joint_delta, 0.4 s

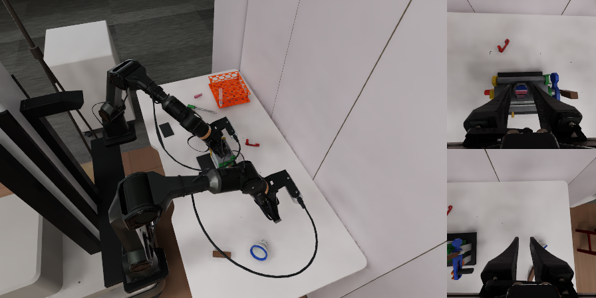R joints -1 95 -73 -2 45 2, 415 -313 200, 43 -1 -90, -2 -100 0, 21. L joints -51 117 -86 34 48 -71, 372 -3 134, 51 0 -86, 2 -100 1, 40. Camera 134 -627 959, 22 58 -78, 93 -36 0

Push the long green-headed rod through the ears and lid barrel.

R500500500500500500499 L481465498488544507501
